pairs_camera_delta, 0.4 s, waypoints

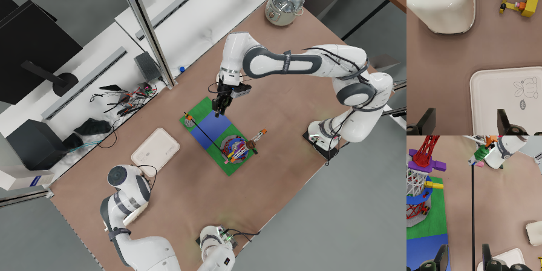R 80 -108 821, -15 78 60, -69 35 -64, 39. L -338 229 920, -10 26 96, -69 -71 12, 67. Camera 1181, 0 -14 -99

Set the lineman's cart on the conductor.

R: position x=-2 y=+0 z=+1 rotation rx=-0.2 ry=-0.1 rz=-0.1 grip=+1 | L: position x=-118 y=+14 z=+67 rotation rx=+2.1 ry=+0.8 rz=-35.7 grip=-1
